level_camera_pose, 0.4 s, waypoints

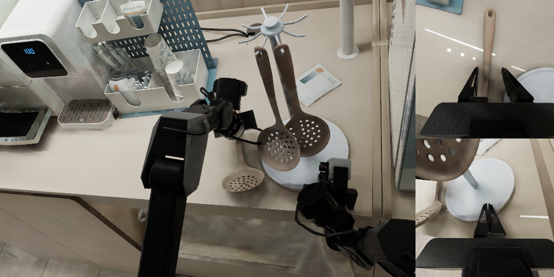R 17 848 448, -5 46 89, 95 30 -10, 0. L -168 834 616, -6 88 48, 99 0 12, 46. Camera 871, -24 79 57, 96 29 0
R504712362495546589595530490000 L458709404494588548599500512046

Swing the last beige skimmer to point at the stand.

R507718360497551586596525488000 L458708405494587549599500512047
